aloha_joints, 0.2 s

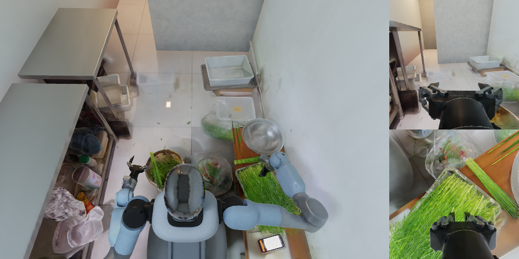R joints 85 -7 -136 95 12 -31 -60, 311 -514 460, 1 6 -100, 84 -54 -2, 24. L joints 104 -70 -52 -127 -26 9 13, 390 312 584, 95 -15 -27, -16 -99 -1, 104. Camera -124 -21 1841, 50 -2 -86, 0 -100 2
[1.823, -1.221, -0.900, -2.214, -0.449, 0.157, 0.222, 1.00, 1.481, -0.119, -2.365, 1.665, 0.205, -0.549, -1.053, 0.23]

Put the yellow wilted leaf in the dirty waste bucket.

[1.823, -1.221, -0.900, -2.214, -0.449, 0.157, 0.222, 1.00, 1.325, -0.354, -2.063, 1.749, 0.037, -0.722, -1.152, 0.22]
